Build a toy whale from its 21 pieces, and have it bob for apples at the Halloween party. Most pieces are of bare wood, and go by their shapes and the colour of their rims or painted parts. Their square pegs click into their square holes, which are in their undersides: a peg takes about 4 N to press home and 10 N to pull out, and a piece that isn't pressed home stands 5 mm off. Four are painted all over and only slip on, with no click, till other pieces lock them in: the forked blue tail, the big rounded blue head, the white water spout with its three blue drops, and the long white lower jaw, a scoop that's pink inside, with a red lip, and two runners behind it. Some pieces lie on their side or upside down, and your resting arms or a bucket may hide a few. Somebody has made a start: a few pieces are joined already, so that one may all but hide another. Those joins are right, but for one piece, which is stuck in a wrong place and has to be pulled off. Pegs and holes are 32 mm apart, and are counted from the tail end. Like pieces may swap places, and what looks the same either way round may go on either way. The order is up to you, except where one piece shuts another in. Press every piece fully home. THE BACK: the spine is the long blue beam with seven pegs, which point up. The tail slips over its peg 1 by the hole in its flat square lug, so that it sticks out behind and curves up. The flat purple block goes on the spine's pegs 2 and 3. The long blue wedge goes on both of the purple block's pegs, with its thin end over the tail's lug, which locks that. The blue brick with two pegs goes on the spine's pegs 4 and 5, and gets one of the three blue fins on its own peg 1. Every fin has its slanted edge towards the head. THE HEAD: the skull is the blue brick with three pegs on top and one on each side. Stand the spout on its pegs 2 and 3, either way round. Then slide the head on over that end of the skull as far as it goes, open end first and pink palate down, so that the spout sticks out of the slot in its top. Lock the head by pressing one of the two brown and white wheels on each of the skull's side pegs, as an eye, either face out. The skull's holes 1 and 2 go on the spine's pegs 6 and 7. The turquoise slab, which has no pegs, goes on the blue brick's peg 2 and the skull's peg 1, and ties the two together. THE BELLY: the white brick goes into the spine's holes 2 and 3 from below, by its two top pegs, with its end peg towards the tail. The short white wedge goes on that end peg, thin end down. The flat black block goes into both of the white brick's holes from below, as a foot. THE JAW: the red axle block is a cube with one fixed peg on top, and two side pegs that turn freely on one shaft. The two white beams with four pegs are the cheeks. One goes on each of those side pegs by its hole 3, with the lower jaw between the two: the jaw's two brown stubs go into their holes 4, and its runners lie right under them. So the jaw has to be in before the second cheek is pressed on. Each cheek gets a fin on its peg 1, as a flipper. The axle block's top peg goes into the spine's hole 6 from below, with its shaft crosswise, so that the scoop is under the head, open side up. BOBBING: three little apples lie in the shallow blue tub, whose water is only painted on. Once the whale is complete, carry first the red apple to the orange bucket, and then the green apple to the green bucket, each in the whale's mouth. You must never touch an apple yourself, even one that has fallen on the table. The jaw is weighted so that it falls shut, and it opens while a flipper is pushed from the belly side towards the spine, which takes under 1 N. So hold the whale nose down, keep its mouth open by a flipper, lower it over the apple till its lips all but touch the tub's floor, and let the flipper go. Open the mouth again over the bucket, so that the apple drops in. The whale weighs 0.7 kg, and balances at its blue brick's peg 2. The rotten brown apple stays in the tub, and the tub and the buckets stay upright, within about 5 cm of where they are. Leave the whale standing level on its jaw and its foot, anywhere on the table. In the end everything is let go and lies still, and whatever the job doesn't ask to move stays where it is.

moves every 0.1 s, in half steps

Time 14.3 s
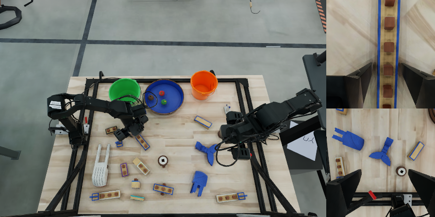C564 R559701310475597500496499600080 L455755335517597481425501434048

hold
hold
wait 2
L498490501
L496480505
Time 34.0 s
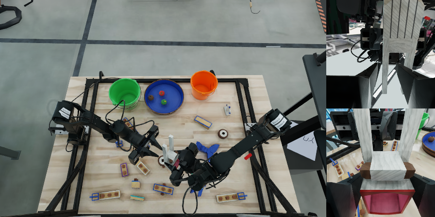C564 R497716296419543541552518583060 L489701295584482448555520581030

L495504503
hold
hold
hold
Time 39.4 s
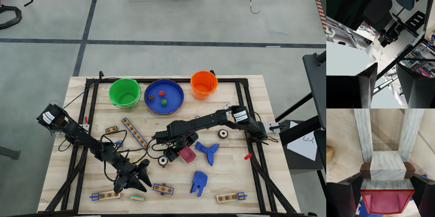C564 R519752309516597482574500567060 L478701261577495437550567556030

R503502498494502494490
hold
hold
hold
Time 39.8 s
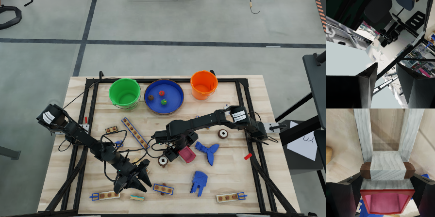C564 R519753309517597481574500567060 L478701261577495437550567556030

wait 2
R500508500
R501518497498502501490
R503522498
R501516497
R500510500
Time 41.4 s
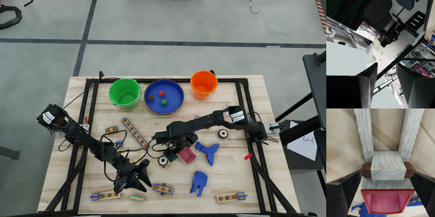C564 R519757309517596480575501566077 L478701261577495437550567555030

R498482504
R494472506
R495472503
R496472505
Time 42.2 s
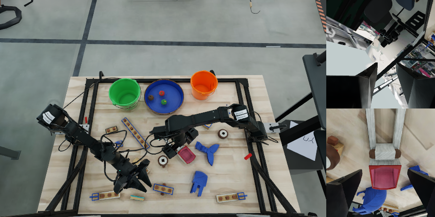C564 R518743310517596480575501566077 L478701261577495437550567556030

R500484500
hold
hold
hold
R496498509493500504500
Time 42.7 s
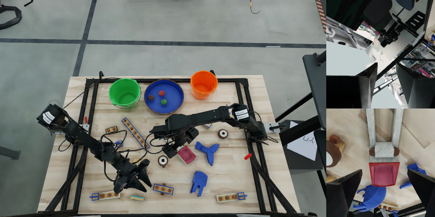C564 R518742310517596479575501566077 L478701261577495437550567556030

R484494535477502516500
R472486570460506531500
R469478596453506547500
R472468605457504556500
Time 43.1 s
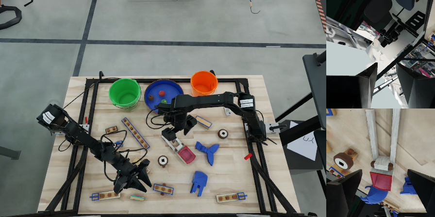C564 R512739324494589454573535559077 L478701261577495437550567556030

R483468596467504555500
R493474565482502539500
R499488526492500519500
R499496503
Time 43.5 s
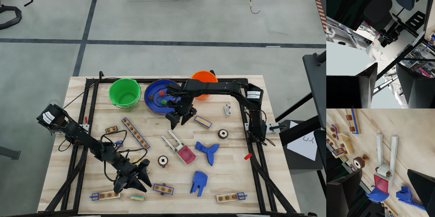C564 R510735335474579444563558552077 L478701261577495437550567556030

hold
hold
hold
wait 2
L483478510500500500540
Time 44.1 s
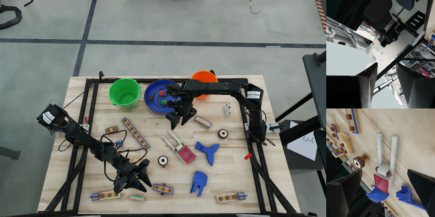C564 R510735335474579444563558552077 L478701261577495437550567555036

L468456521500500500540
L476468514500500500529
L491490505500500500510
hold
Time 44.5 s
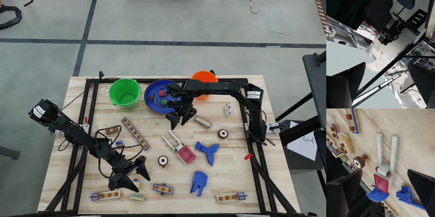C564 R510735335474579444563558552077 L474696264577495437550567556071

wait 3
L500500500
L505506501497500507500
L513512502495498515500
L519518505492498521500
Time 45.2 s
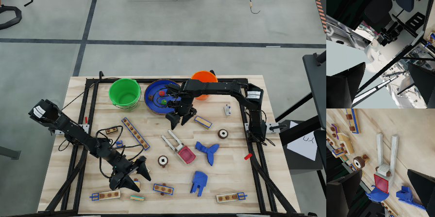C564 R510735335474579444563558552077 L476697264578498437545571554072

L525522506489498528500
L528528509485496533500
L531534512482494539500
L533536515479492543500
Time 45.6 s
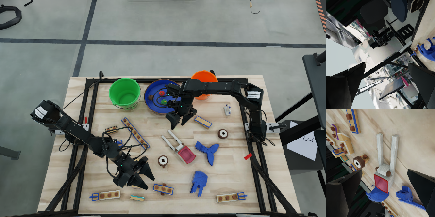C564 R510735335474579444563558552077 L481703266580510440524585547072

L535540519477488547500
L535542519474486550500
L533544524472484554500
L531548528470480555500
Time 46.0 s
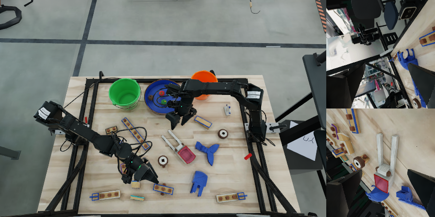C564 R510735335474579444563558552077 L488711271579529446487594531072

L527548530469476556500
L524546532467472557500
L522548536468470559500
L518546538467468557500
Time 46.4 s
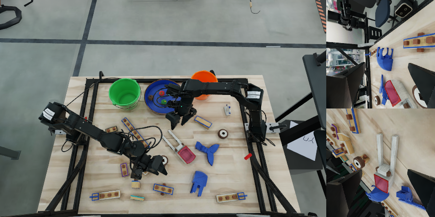C564 R510735335474579444563558552077 L493721278574549454447585504072

L512542539469464556500
L508542540469462556500
L505538539469460554500
L499536538472458550500
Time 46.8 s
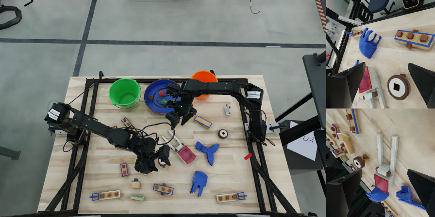C564 R510735335474579444563558552077 L494729287564567462423557470072

L497530537473458549500
L493526535476460545500
L493522535478460541500
L491522531480462537500
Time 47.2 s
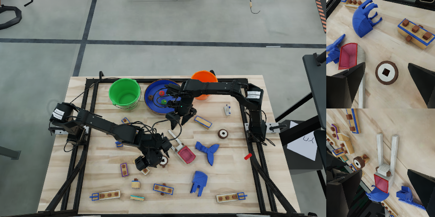C564 R510735335474579444563558552077 L493734294552579468424526441072

L490518527483466534500
L489512525485468530500
L489510521487472524500
L491508517491478520500
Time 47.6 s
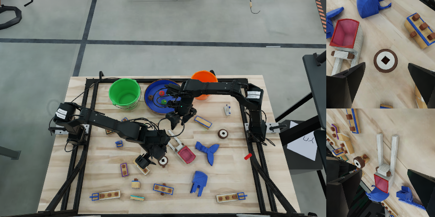C564 R510735335474579444563558552077 L490737299543585471436506424072

L496506512494486513500
L499502505496492509500
L499502503498496504500
hold
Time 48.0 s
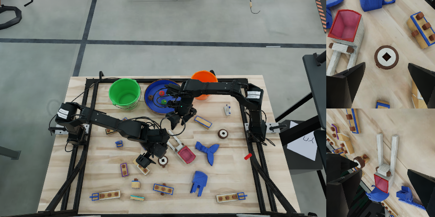C564 R510735335474579444563558552077 L490737300540587471440501420072

hold
hold
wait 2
L502506496
L506512494
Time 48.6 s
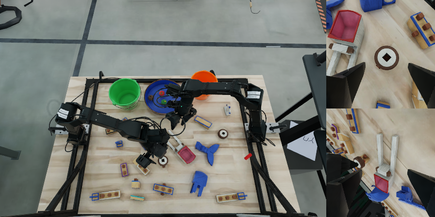C564 R510735335474579444563558552077 L490738300540587471440501420072

L508514493501498502500
L506514494
L506512494
L506510494
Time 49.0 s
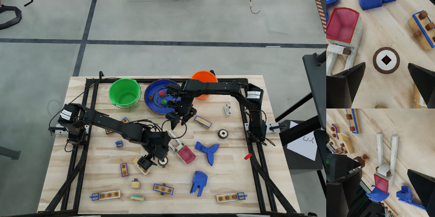C564 R510735335474579444563558552077 L491740299540587471440501420072

L505510497
L506508499
L505510497
L505508497
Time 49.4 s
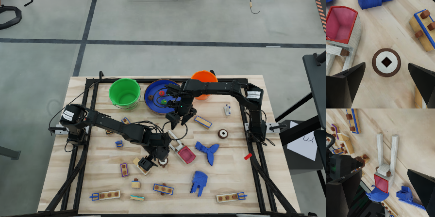C564 R510735335474579444563558552077 L492742298540587471440501420072

L504510495
L505508497
L505508497
L503510498
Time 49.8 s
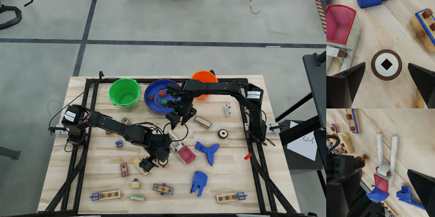C564 R510735335474579444563558552077 L493744297540587471440501420072

L506510499
L503508498
L502506496
L503506498
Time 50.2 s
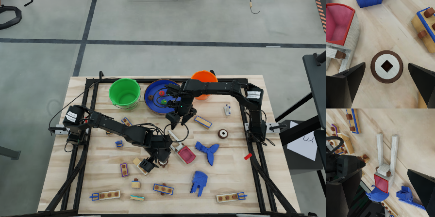C564 R510735335474579444563558552077 L493745297540587471440501420072

L503504498502500499464
L503502501502500499464
L500502500500500500476
L500502500500500500486
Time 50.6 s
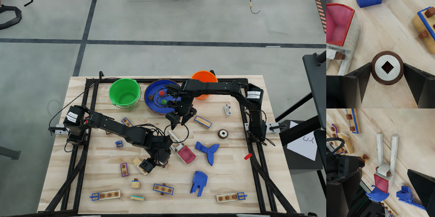C564 R510735335474579444563558552077 L494746297540587472440502420051

L500502500500500500486
L500502500500500500486
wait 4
L500498500502502499490
L499490498511508491490
L499478494522516482490
L499464491535524472490
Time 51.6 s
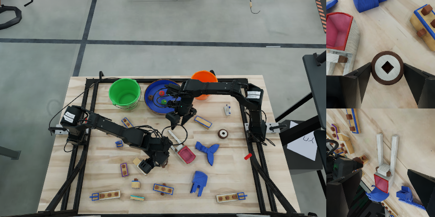C564 R510735335474579444563558552077 L493743296545586477435514426051

L498454489542530465490
L493444488550532463490
L491434489555532460490
L487426489559532458490
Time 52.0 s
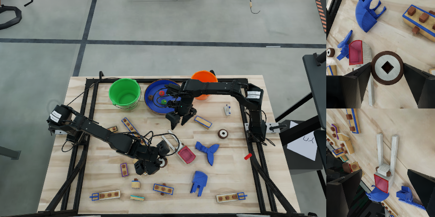C564 R510735335474579444563558552077 L492731293563577492429553455051

L481420492560528457490
L475420494561526461490
L472422496556520464490
L471424499551514469490
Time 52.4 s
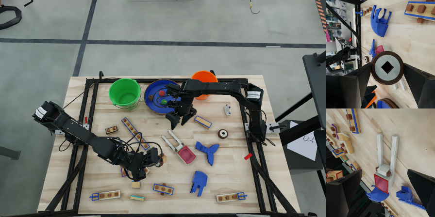C564 R510735335474579444563558552077 L487716291581559506442581495051

L471434501545510473490
L472444503536508478490
L476460503526504485490
L485478502516502492490
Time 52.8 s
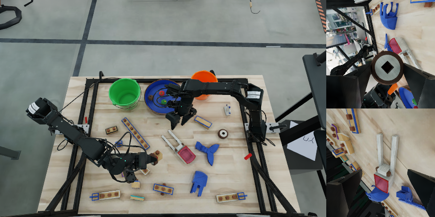C564 R510735335474579444563558552077 L483706290588545513453587518051

L496490500507500496490
L499496503
hold
hold
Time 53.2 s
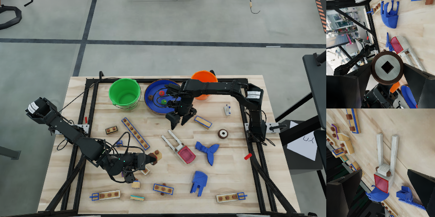C564 R510735335474579444563558552077 L482706290589544514454587519051

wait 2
R495496496503496505500
R482490485505486520500
R464478471510470540500
R448466452516456558500
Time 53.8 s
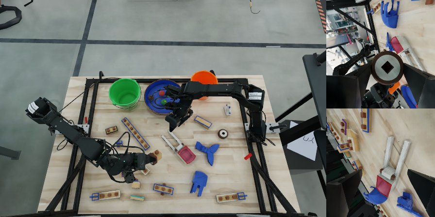C564 R505732331467576444544565562077 L482705291589544514454587519051

R441452437520448572500
R441440426523442582500
R448430417525440588500
R459426413524442586500
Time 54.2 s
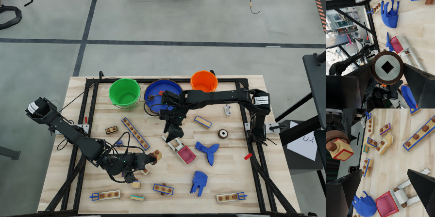C564 R493719315452561437477560576077 L482705291589544514454587519051

R470426415522448580500
R482434424519456570500
R491446442515466556500
R495468465509480534500
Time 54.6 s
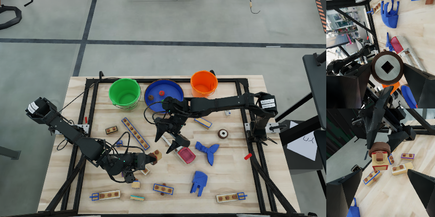C564 R489707301447546429435532569077 L482705291589544514454587519051

R499488487504492514500
hold
hold
hold
hold
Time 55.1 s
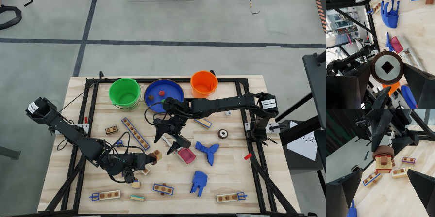C564 R489706300447544428432529568077 L482705291589544514454587519051

R494504494502500499468
R491506489502500496468
R492506486502500496479
R493506488
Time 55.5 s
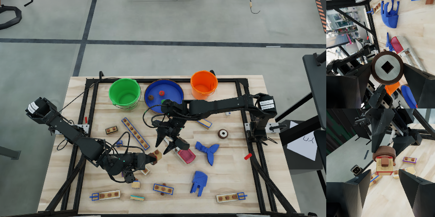C564 R487707298448546428433529568046 L482705291589544514454587519051

R492504491
R493504492
R495502491
R493506492
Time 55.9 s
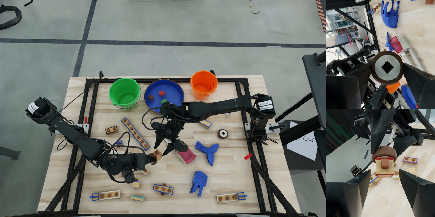C564 R486708297447546429433529568046 L482705291589544514454587519051

R493506492
R494506494
R494502494
R494502494
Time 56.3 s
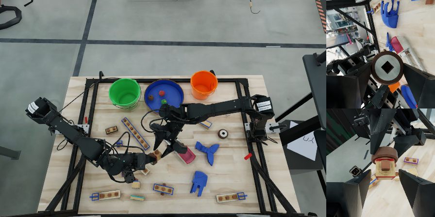C564 R485709295448546429433529568046 L482705291589544514454587519051

R497502495
R495502496
R494504494
R494502494
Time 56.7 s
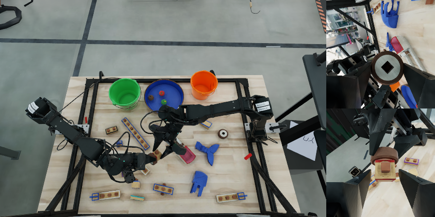C564 R484710294448546429433529568046 L482705291589544514454587519051

R495504496
R494502494
R496502493
R496500498502500499469
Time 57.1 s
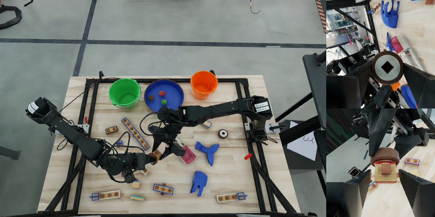C564 R484710293448546429433529568041 L482705291589544514454587519051

R499500498500500500469
R498500501500500500480
R500502500500500500485
R500500500500500500485
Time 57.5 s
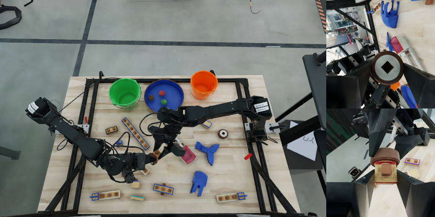C564 R484710293448547429433529568031 L482705290589544514454587519051

R500500500500500500485
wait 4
L500496496498502501490
L498490492
L497488490499502503490
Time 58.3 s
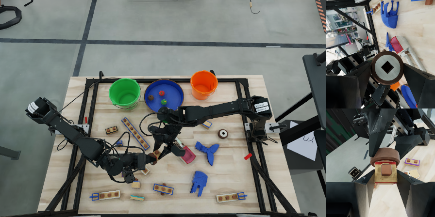C564 R483710293447546428433529568031 L482705290588545514453586520051

L496490489498502504490
L493490488
R503506501 L490492487
R503506501 L490494487
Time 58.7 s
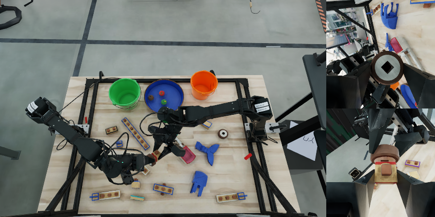C564 R484709293448546428432529568031 L481703288588546513453586519051

R499506503 L490496487
L494496494
L493498492
L491498493
